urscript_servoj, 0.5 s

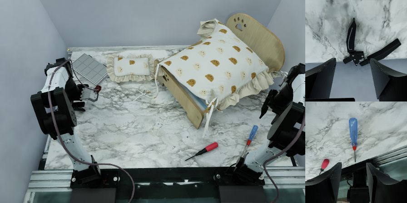R joints -31 95 78 -75 0 3, 218 -436 140, -2 1 -100, -57 -82 0, 47. L joints 17 111 86 -66 1 109, 348 439 81, -1 -3 -100, -100 5 1, 64. Camera -164 46 957, 50 1 -87, -1 -100 -2
servoj([-0.5359, 1.6530, 1.3684, -1.3009, -0.0051, 0.0520]) # right
rq_move(125) # right
servoj([0.2903, 1.9380, 1.5060, -1.1487, 0.0218, 1.9098]) # left
rq_move(77) # left

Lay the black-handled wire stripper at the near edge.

rq_move(123) # right
servoj([0.2874, 1.9707, 1.4804, -1.0913, 0.0011, 1.9274]) # left
rq_move(79) # left
